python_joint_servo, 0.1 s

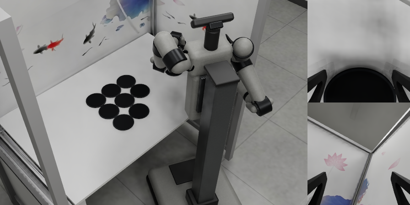R joints 54 28 11 -140 -3 -77 -3, 253 -161 362, 35 35 87, 8 -94 34, 90. L joints -20 -8 -34 -69 9 73 -2, 534 -51 19, 21 -15 -96, -60 -80 -1, 90. Torso joints 640. Base. Camera -1164 638 1573, 66 -21 -72, -31 -95 0
right.servo_j([0.943, 0.497, 0.197, -2.440, -0.049, -1.352, -0.046])
right.gripper.move(0.090)
left.servo_j([-0.357, -0.146, -0.598, -1.206, 0.159, 1.269, -0.027])
left.gripper.move(0.090)
torso.move(0.640)
base.move(0.000, 0.000, 0.000)

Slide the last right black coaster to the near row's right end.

right.gripper.move(0.089)
left.servo_j([-0.357, -0.149, -0.598, -1.187, 0.152, 1.253, -0.032])
left.gripper.move(0.089)
